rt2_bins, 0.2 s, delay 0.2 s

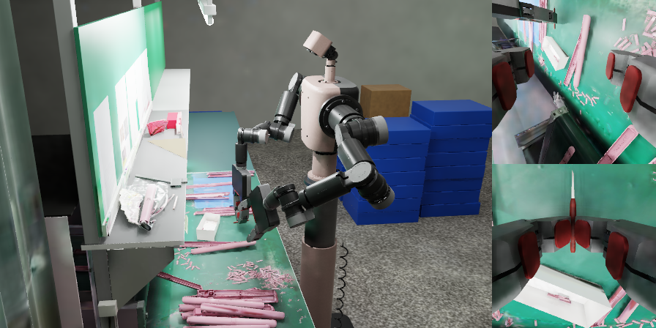R 345 -95 37, 0 0 -100, -20 98 0, 9. L 356 239 201, 20 -75 -64, -16 62 -77, 106. Camera 533 1834 1027, -10 -93 -34, -99 11 0

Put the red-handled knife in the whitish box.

0 134 127 134 127 129 139 233 128 128 128 128 128 128 0
